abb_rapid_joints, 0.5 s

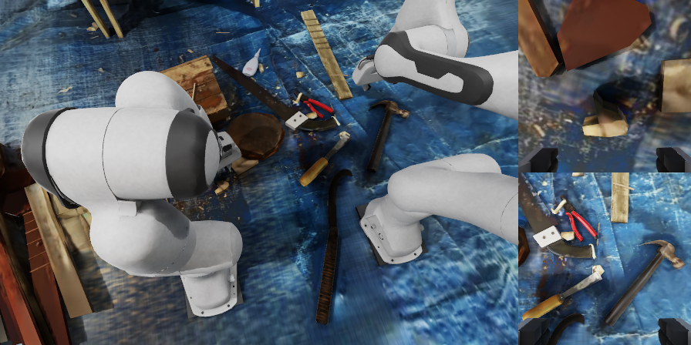R joints 0 -39 1 -158 -1 120 44, 330 -312 316, 1 -2 -100, 2 -100 2, 78. L joints -9 -3 -8 -168 -19 150 28, 263 221 90, -27 -8 -96, 30 -95 0, 71. Camera -132 171 970, 39 -9 -92, -25 -97 0
T_ROB_R: MoveAbsJ [-0.5,-39.3,0.8,-158.5,-0.6,119.7,44.4], vmax, fine, tool0;
T_ROB_R: g_MoveTo 77.6;
T_ROB_L: MoveAbsJ [-9.5,-3.1,-7.5,-167.9,-19.4,149.6,28.3], vmax, fine, tool0;
T_ROB_L: g_MoveTo 70.9;

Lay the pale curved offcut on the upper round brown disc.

T_ROB_L: MoveAbsJ [-10.6,6.1,-9.3,-168.2,-25.2,159.5,33.1], vmax, fine, tool0;
T_ROB_L: g_MoveTo 72.6;
